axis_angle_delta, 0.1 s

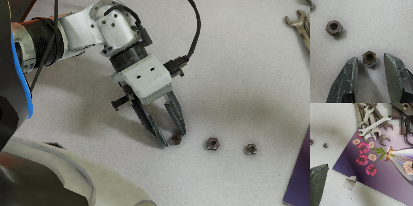R 164 -273 193, 74 34 -58, 41 -91 -2, 82. L 225 5 10, -49 -62 -62, -79 61 1, 23. Camera -64 -220 701, 40 33 -85, 38 -91 -17

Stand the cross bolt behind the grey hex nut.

right position: 0.0 0.0 0.0
left position: 0.2 -0.1 1.1; rotation: 0.13 -0.33 0.94 0.7; gripper: 2.9
